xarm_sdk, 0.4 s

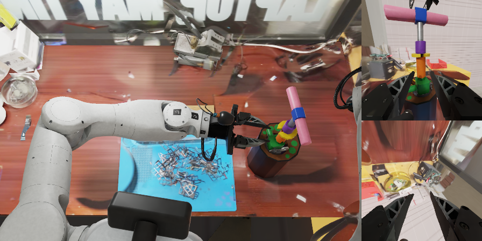R 430 -458 487, 55 -46 -69, 83 33 45, 44. L 394 -237 255, 2 -100 0, -100 -2 -1, 43. Camera 0 -62 1121, 41 7 -91, 17 -98 0
right.set_servo_cartesian([429.9, -457.6, 486.9, 147.1, 34.7, 91.4])
right.set_gripper_position(453)
left.set_servo_cartesian([394.0, -236.5, 255.4, -84.0, -89.5, 175.2])
left.set_gripper_position(446)

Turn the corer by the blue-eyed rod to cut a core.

right.set_servo_cartesian([437.1, -399.8, 474.6, 152.9, 39.2, 121.0])
right.set_gripper_position(457)
left.set_servo_cartesian([393.9, -236.5, 255.3, -81.6, -89.6, 172.8])
left.set_gripper_position(458)
